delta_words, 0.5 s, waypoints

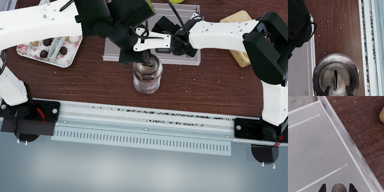R 180 800 470, 32 76 56, 87 0 -50, 28. L 18 627 306, 48 87 -6, -11 -1 -99, 19. Camera 817, 1 95 30, 100 -2 0

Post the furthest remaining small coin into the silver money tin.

R right 0 close 1 L left 2 down 34 away 3 tipaway 0 close 1
